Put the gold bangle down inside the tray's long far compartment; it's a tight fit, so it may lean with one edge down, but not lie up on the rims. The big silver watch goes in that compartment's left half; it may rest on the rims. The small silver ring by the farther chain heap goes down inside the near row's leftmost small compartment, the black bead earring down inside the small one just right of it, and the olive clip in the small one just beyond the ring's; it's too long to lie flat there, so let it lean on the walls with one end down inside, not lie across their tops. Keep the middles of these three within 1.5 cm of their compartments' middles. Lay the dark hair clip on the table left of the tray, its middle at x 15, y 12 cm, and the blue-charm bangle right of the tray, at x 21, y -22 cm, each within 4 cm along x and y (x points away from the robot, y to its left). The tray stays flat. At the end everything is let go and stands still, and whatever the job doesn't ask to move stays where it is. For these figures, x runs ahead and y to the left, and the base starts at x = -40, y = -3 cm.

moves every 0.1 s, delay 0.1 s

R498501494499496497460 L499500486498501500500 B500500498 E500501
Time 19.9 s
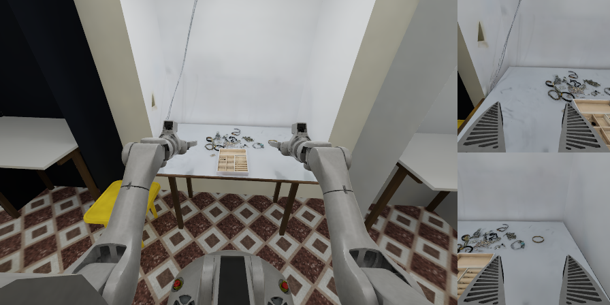C532 R565608439502540591600499498119e552592282 L446609441501541591600501498119e433591283 E500533

R497502489498492495460 L498501472495502501500
R497505485496490493460 L497503464493503501500
R497506484496490493465 L498503462493504501500
R497505484497490493474 L497503462493503501500
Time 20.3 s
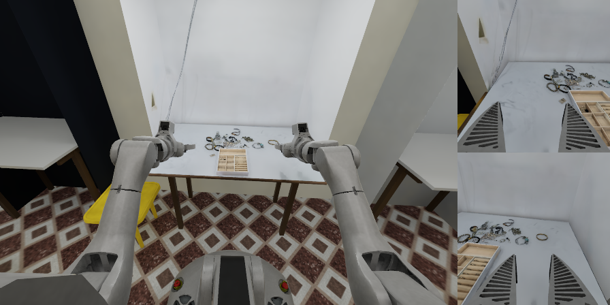C532 R564608435494544590599492510045e559593280 L446608428504548588600502494119e430592279 E500533

R497506483496490493495 L497503462493503501500
R497506483496489493500 L498503462493504501500
R497505484496489493500 L497504463496504501500
R500504490498494495500 L497503477496501501500
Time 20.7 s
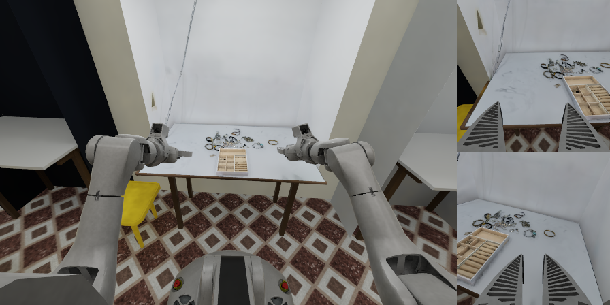C532 R562610428485549586595483526038e570593279 L444609414508554584599503489119e423592275 E500533

R499503490498494495500 L498504475493501502500e436470494
R495504486497491494500 L492502467491502503500e427460495
R497504484496490493500 L487502456489502504500e429457490
R497504484496489493500 L485501446489503504500e434456486
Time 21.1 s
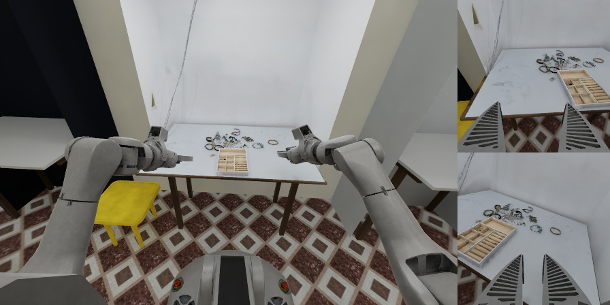C532 R560611423480554582590477537038e579591278 L447610407510558581599502487119e410587271 E500533

R498502485497489493500 L484500441488503504500e440457482
R498501486498490493500 L485501438488504504500e449460480
R497501485497490493500 L486501439489504504500e457463479
R496501485497489493500 L487502443490504504500e462463478
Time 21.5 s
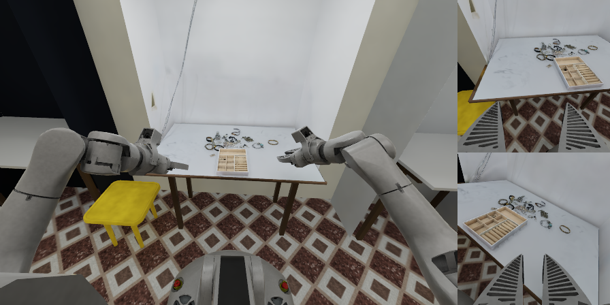C532 R559613417473560575581472551038e589588277 L444610390512567573598502482119e394576266 E500533

R497500486497489493500 L489503452491503504500e463457478
R497501486497489493500 L491503461493503504500
R497500486498489493500 L491502463494503503500
R497500486498490493500 L494503462493503502500e479459479
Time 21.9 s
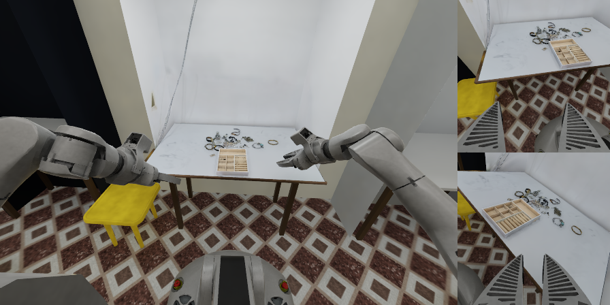C532 R557614411468566568569467564038e598583277 L441610372514575565597503476119e382561258 E500533

R497501485497490492500 L495505462493502502500e482458480
R497500486497489492500 L496505461493503502500
R500498488498489493500 L499507460492504502500
R500499488498490493500 L497507460492504502500e493472482
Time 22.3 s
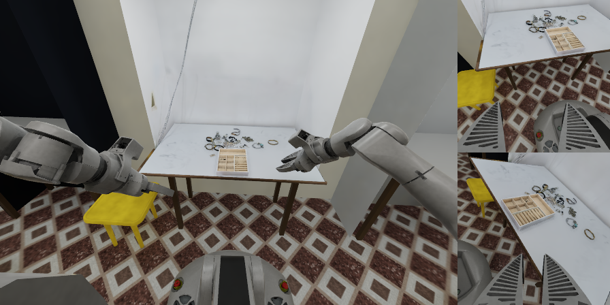C532 R554615404465573559554465576038e604577278 L440610357515581557596502472119e377548250 E500533

R500501487497490492500 L496505460493503502500e493471480
R499500487498490492500 L499509457492503502500
R500498489498490493500 L500509457491504501500
R499500487497490493500 L498507459492504502500
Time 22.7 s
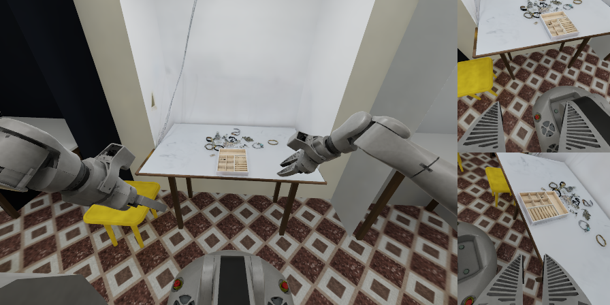C532 R553617397464579550539464585038e609572280 L438610342515586549595501468119e375539243 E500533

R500499488498490493500 L497505460493504502500e498479482
R498499485498487491500 L498508458492504502500
R497501481496485490500 L500510456491504501500
R497498482496485490500e510475512 L499506475495502501500
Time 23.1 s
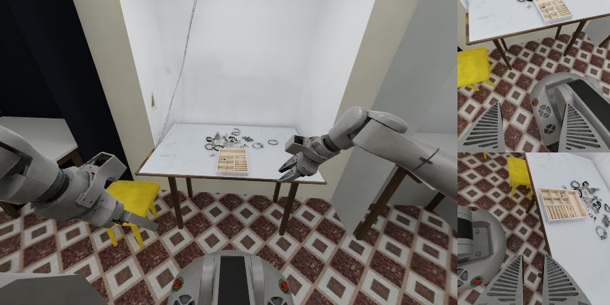C532 R551619389466586538518466592038e611566283 L436610328515590541593501464119e374534237 E500533

R498498483497485490500e510474512 L500505489e499486496
R499493485498485490500 L500502497e499485498
R497495483497484490500 L502504495
R495498481496484490500 L502502497
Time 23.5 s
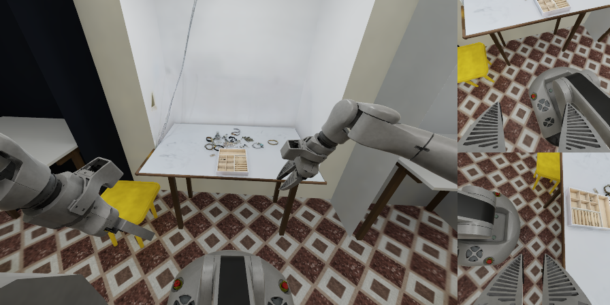C532 R550621380472593525492472596038e613558287 L436612325515591539593500463119e374530235 E500533

R495499482497485490500e500480515
R494500482497484490500e504469516 Le500486499
R496492486498484490500 Le500483498
R496489490498485491500 L501506494
